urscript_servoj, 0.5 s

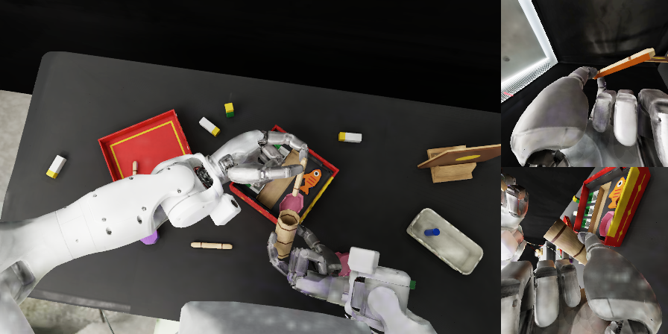R joints 5 -37 56 108 98 -48 -13, 309 -19 151, 81 55 -20, 49 -82 -29, 37, tips -51 -72 197, -49 -119 198, -26 -77 96, -8 -80 90, 10 -87 79. L joints 65 -51 6 103 -18 -6 13, 416 -13 310, -12 -96 23, 80 -24 -55, 9, tips -42 87 189, -42 103 189, -25 79 99, -6 81 93, 14 87 84. Camera 257 46 1030, 19 3 -98, 18 -98 0
servoj([0.0866, -0.6513, 0.9733, 1.8861, 1.7040, -0.8331, -0.2274]) # right
rq_move(158) # right
set_thumb([-0.051, -0.072, 0.197]) # right
set_index([-0.049, -0.119, 0.198]) # right
set_middle([-0.026, -0.077, 0.096]) # right
set_ring([-0.008, -0.080, 0.090]) # right
set_little([0.010, -0.087, 0.079]) # right
servoj([1.1349, -0.8967, 0.1005, 1.7996, -0.3131, -0.0963, 0.2350]) # left
rq_move(233) # left
set_thumb([-0.042, 0.087, 0.189]) # left
set_index([-0.042, 0.103, 0.189]) # left
set_middle([-0.025, 0.079, 0.099]) # left
set_ring([-0.006, 0.081, 0.093]) # left
set_little([0.014, 0.087, 0.084]) # left

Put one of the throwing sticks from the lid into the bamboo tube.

rq_move(255) # right
servoj([1.1058, -0.8970, 0.0813, 1.7986, -0.3368, -0.1041, 0.2736]) # left
rq_move(255) # left
set_index([-0.042, 0.103, 0.190]) # left
